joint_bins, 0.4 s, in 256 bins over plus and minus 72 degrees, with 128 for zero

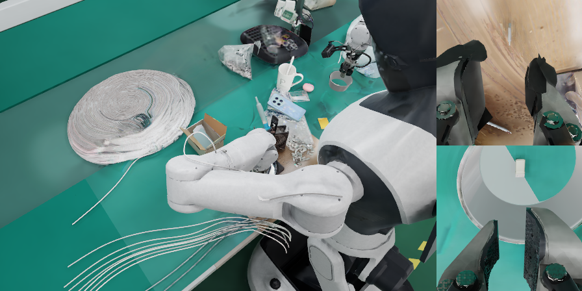R joints 1 -23 -19 -62 -1 -19 62, 410 -551 79, 3 0 -100, 26 -96 1, 16. L joints 3 -50 27 -119 -144 19 62, 250 142 61, -1 2 -100, 95 -31 -1, 24. Camera -81 568 1106, 44 -34 -83, -62 -78 0

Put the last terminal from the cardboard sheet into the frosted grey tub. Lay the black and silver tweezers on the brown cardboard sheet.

139 146 130 78 119 141 140 35 123 139 127 142 129 149 125 50
